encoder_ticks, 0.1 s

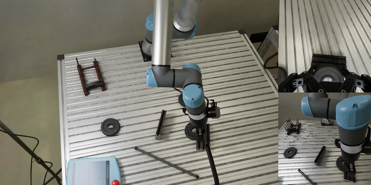R joints 75 -69 110 -132 -72 91, 587 66 63, 9 28 -96, 96 -28 1, 85. Camera 997 -316 1126, -53 12 -84, 22 98 0
2904,1259,3303,544,1229,3082,85

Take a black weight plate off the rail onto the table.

2957,1216,3269,626,1156,3010,75
